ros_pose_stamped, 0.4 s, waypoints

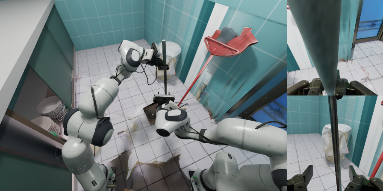R 495 -66 475, 97 -13 -23, -11 -99 11, 72. L 611 -77 626, 13 -85 -51, -99 -15 0, 20. Camera -66 63 1122, 63 3 -77, 4 -100 0
right_pose: {position: {x: 0.4949, y: -0.0655, z: 0.4750}, orientation: {x: 0.783, y: -0.010, z: 0.617, w: 0.075}}
right_gripper: {position: 0.0721}
left_pose: {position: {x: 0.6105, y: -0.0769, z: 0.6259}, orientation: {x: 0.659, y: -0.567, z: 0.375, w: 0.321}}
left_gripper: {position: 0.0203}

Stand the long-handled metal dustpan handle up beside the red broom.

right_pose: {position: {x: 0.6297, y: -0.1022, z: 0.4084}, orientation: {x: 0.823, y: -0.022, z: 0.555, w: 0.115}}
right_gripper: {position: 0.0718}
left_gripper: {position: 0.0006}
